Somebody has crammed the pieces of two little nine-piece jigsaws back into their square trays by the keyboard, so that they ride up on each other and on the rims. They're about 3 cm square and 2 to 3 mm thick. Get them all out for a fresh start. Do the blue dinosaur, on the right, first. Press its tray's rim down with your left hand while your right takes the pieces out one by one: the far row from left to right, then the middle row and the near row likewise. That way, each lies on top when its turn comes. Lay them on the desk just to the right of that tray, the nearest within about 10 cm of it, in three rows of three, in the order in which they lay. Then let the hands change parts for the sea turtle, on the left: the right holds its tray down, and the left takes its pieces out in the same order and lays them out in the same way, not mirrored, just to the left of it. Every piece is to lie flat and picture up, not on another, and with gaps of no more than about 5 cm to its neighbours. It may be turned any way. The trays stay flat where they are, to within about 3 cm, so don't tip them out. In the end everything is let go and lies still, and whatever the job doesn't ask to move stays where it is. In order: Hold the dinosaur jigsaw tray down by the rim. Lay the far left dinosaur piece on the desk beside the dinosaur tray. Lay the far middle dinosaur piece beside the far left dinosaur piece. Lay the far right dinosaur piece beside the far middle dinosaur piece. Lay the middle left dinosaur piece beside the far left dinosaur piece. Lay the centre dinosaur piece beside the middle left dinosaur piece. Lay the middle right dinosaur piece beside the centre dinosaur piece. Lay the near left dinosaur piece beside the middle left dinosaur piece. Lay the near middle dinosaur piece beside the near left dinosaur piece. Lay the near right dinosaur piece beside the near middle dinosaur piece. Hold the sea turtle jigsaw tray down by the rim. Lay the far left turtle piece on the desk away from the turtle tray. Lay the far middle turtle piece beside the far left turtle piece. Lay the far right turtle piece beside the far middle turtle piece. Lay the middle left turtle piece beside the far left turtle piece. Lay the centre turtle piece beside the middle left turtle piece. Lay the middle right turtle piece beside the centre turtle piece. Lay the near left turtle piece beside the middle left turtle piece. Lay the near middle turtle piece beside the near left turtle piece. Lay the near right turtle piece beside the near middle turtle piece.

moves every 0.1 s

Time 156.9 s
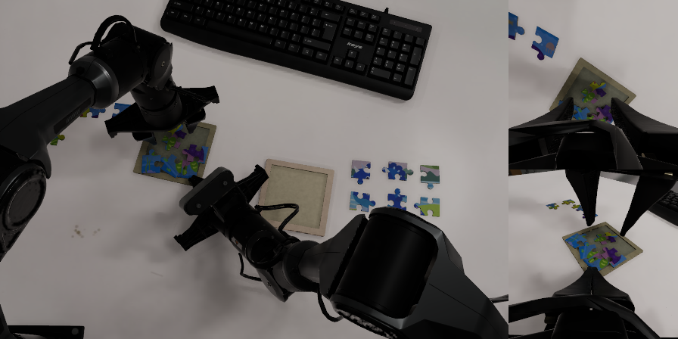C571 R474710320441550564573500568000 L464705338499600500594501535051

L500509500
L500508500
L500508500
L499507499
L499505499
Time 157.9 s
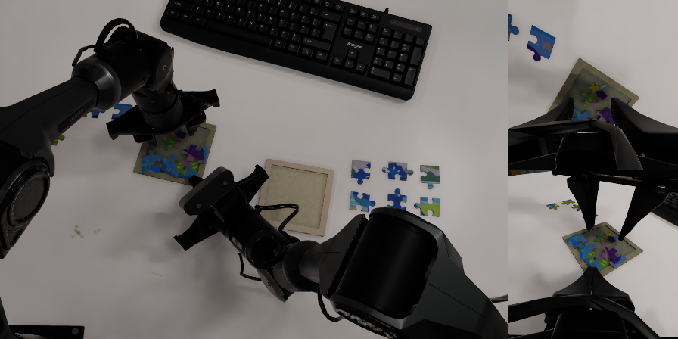C571 R474710320441550564573500568000 L464707338499600499594501533051

L501513501501503500500
L501514501
L501512499
L501507499
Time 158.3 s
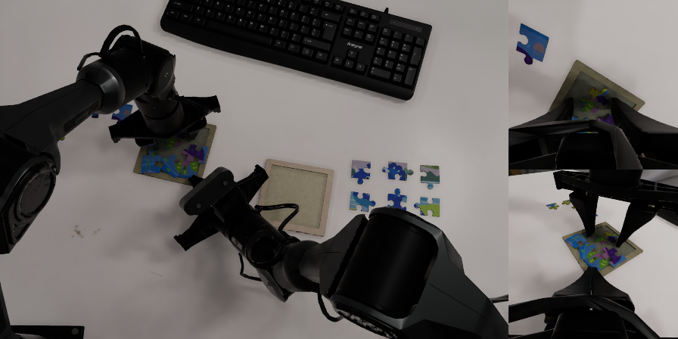C571 R474710320441550564573500568000 L464711338499600500595501531051

L500504499
L500503499500500500495
L501503499500500500495
L500503499500500500495
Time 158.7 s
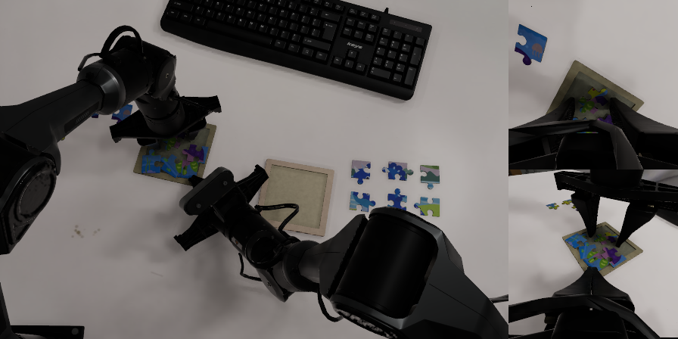C571 R474710320441550564573500568000 L464711338499600501595500531047

L499503498500499500495
L499503498500499500495
L499503498499499500495
L500503498499500500495
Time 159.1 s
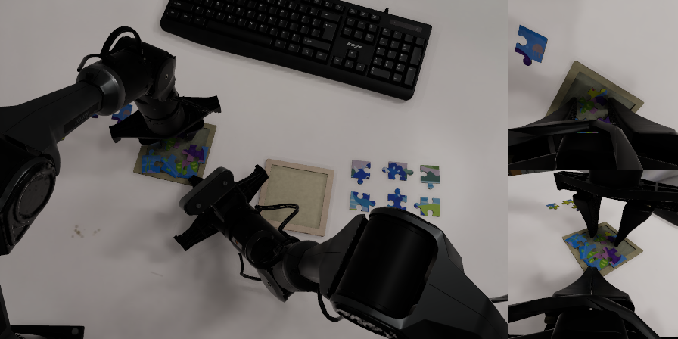C571 R474710320441550564573500568000 L464711338499600501595500531041

L500503498499500500495
L499503499499500500495
L499503499499499501495
L499503499499500501495
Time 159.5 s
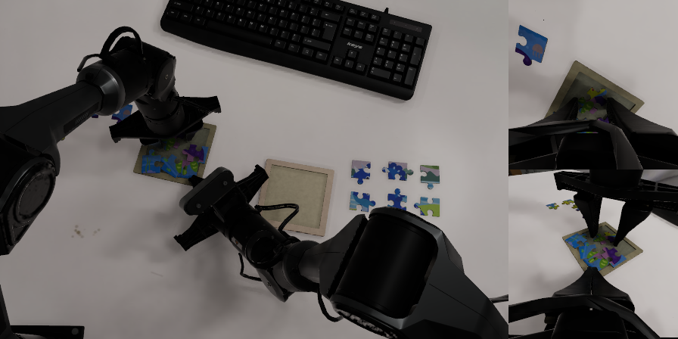C571 R474710320441550564573500568000 L464711338499600501595500531039

L499502499500500500509
L501496501
L502489503
L501483503
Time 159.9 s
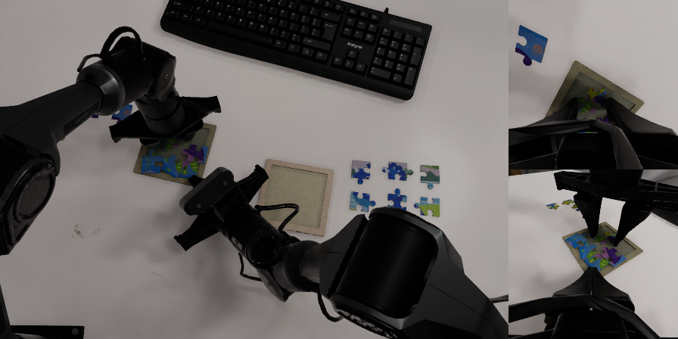C571 R474710320441550564573500568000 L464711338499600501595500530039

L502477503
L502479504
L502481505
L503482507503500499500
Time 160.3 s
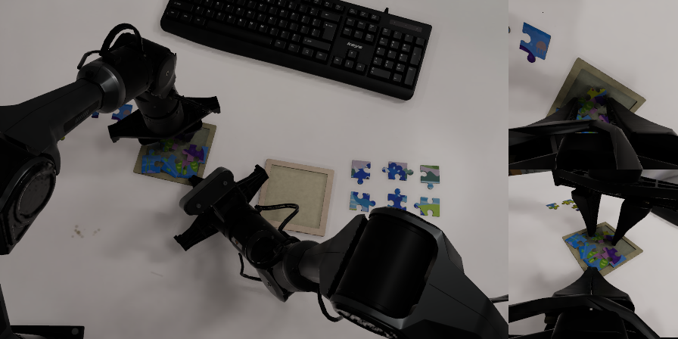C571 R474710320441550564573500568000 L464710337498600498595502530039

L503482507503500499500
L503482507503500499500
L504483507503500498500
L503486506503500499500
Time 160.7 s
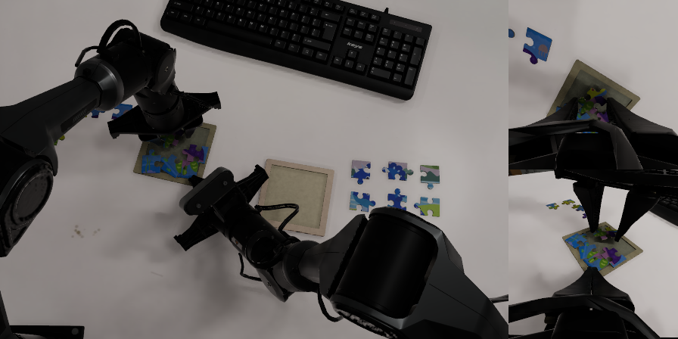C571 R474710320441550564573500568000 L464708338499600500595501530039

L502491503
L500496501
L500498500
hold
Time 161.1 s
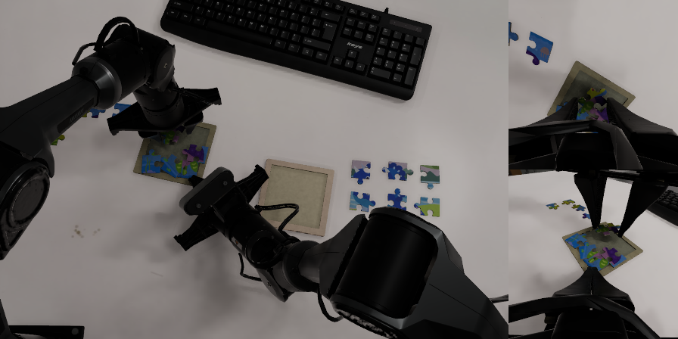C571 R474710320441550564573500568000 L465706339499600501595500530039

hold
L489500500500496500500
L477500499500493499500
L465501498500490499500
L455503497500488500500
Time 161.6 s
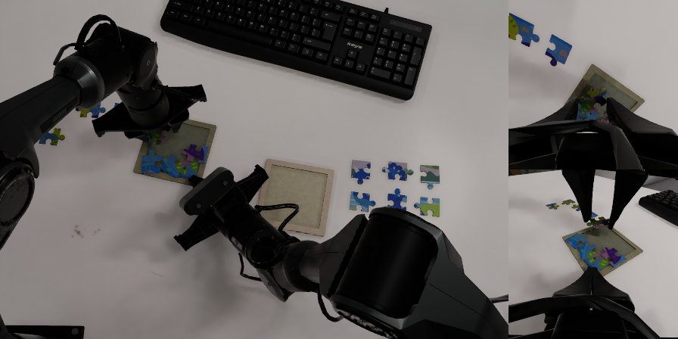C571 R474710320441550564573500568000 L458705338499600501593501537039

L460504498500489500500
L461503498500489499500
L458503498501488499500
L462503498501489499500
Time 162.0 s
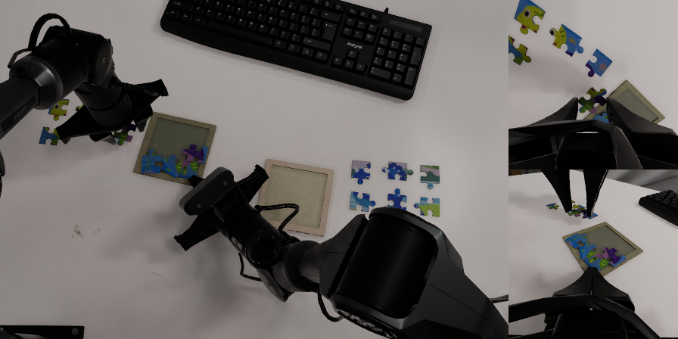C571 R474710320441550564573500568000 L444705338499600500587501549039

L461505498501489499500
L459507498500489499500
L463508498500490500500
L471512498500492500500
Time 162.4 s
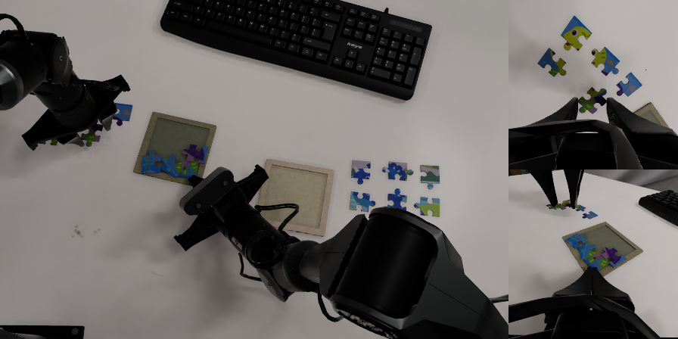C571 R474710320441550564573500568000 L432706338499600500580500560039

L479516498501495500500
L486519497500497499500
L489521495499498500500
L493518495
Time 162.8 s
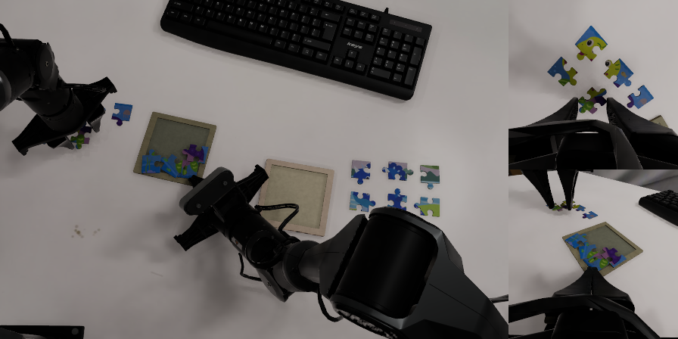C571 R474710320441550564573500568000 L428709338499600501577500563039

L496515495
L500508497499500499514
L502503499500501499507
L502498499
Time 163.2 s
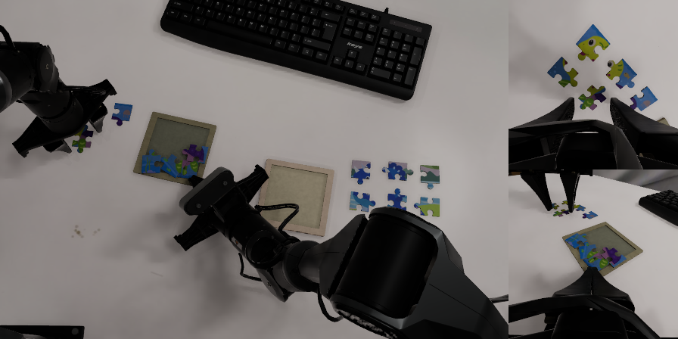C571 R474710320441550564573500568000 L428710338499600501578500563048

L501493499
L512486498499496499495
L523480497497491499495
L535485495496484498495
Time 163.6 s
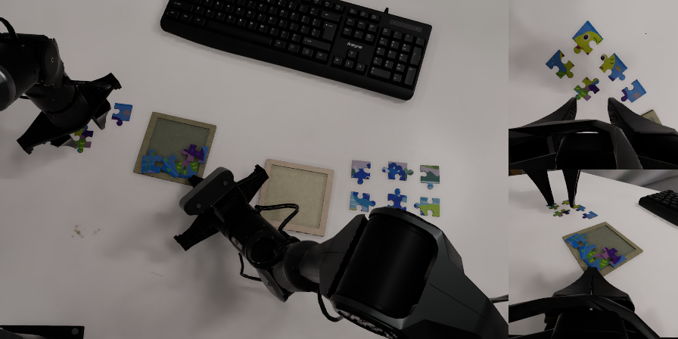C571 R474710320441550564573500568000 L432705338500600500574500567042

L541493494495481497495
L535499494496483497500
L536502494496482496500
L539504493495481496500
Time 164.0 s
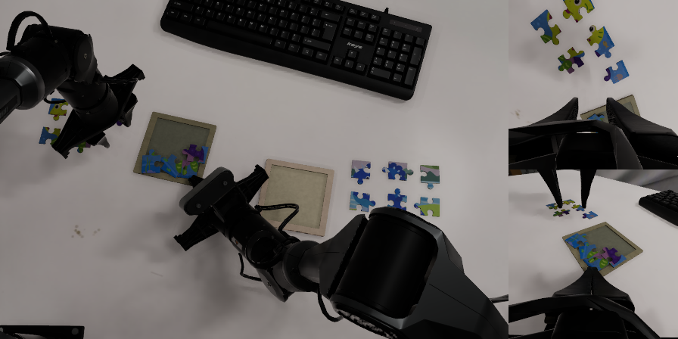C571 R474710320441550564573500568000 L444702336502600498561500580038

L534505493495483496500
L536506492494483496500
L538506492494481495500
L534506493495483496500
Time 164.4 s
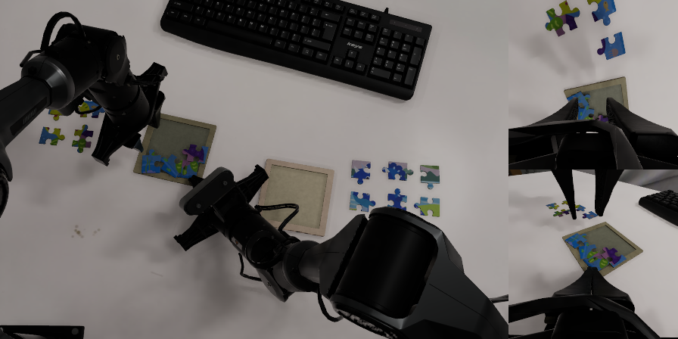C571 R474710320441550564573500568000 L456702335507600496544501590038

L535506493495483496500
L534506493495483496500
L533507493495484496500
L522507494496489497500
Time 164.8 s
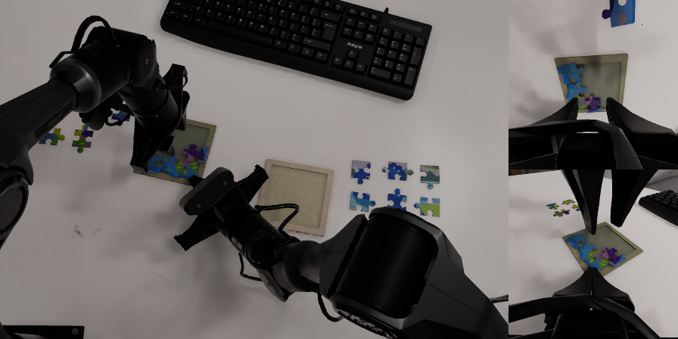C571 R474710320441550564573500568000 L466702333511599494529502596038

L519507495496490498500
L517506497497491498500
L517506497497491498500
L515506497497492498500
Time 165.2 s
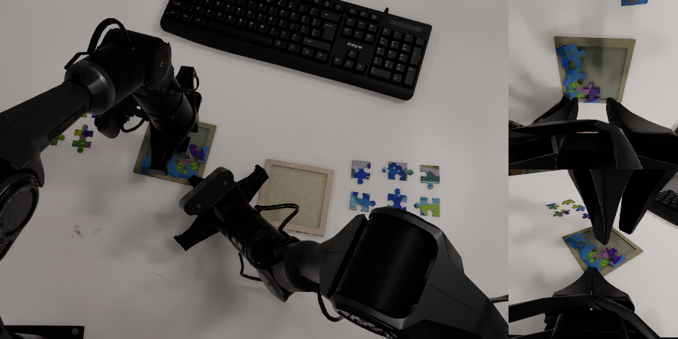C571 R474710320441550564573500568000 L472702332513599494520504598038

L513506497498493498500
L509507498498495498500
L506510499499498499500
L503513499499500501500
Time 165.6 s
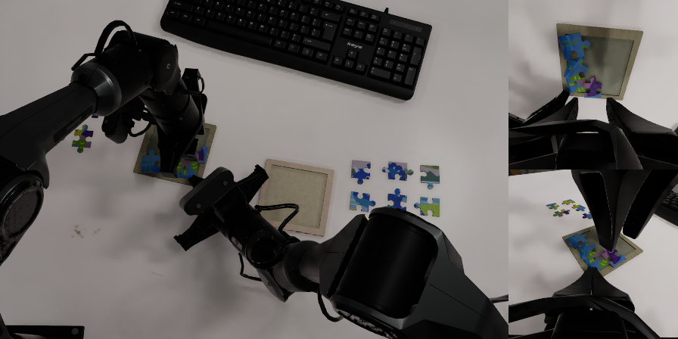C571 R474710320441550564573500568000 L474703331514599493516505599038

L501514499500501501500
L500515500500502502500
L499513500
L498512498
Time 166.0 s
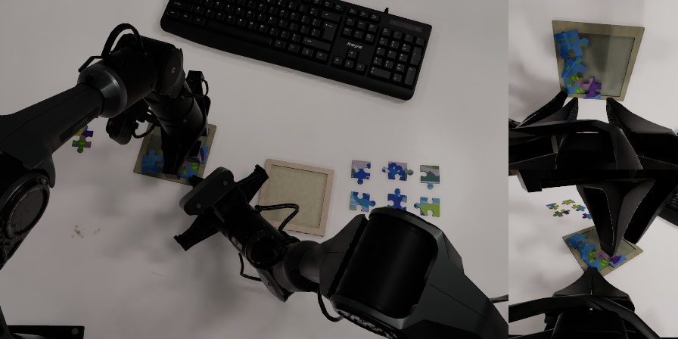C571 R474710320441550564573500568000 L475704331513599493518504598038

L499509499
L499509499
L499509498
L499509498
L499507498
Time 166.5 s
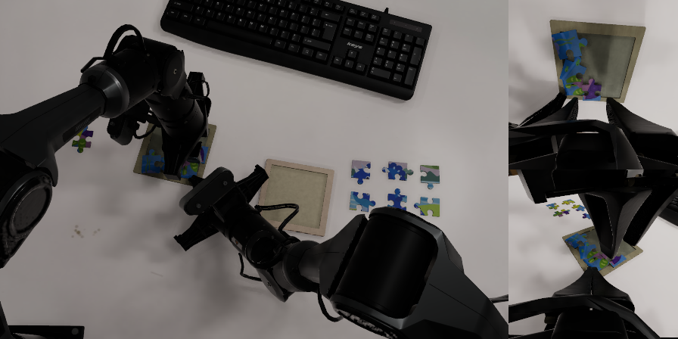C571 R474710320441550564573500568000 L475706331513599493518504598038

L499505498
L499503498
L499502499
hold
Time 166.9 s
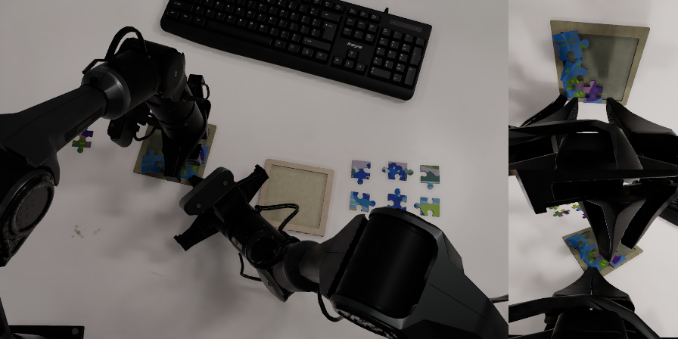C571 R474710320441550564574500568000 L474707331512599493518505598038

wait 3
L500505500
L500511500502501501500
L500512500
L500511499
